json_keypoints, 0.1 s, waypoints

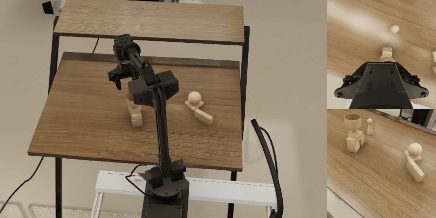R 290 135 140, 2 1 -100, 36 -93 -1, 37. Camera -663 -49 1091, 67 5 -74, 7 -100 -1
{"arm": {"points": [288.2, 133.4, 260.4, 280.0, 161.8, 140.6, 300.5, 108.1, 140.3]}}

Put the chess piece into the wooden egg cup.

{"arm": {"points": [341.8, 128.7, 250.5, 330.4, 155.7, 130.5, 351.3, 101.4, 130.4]}}
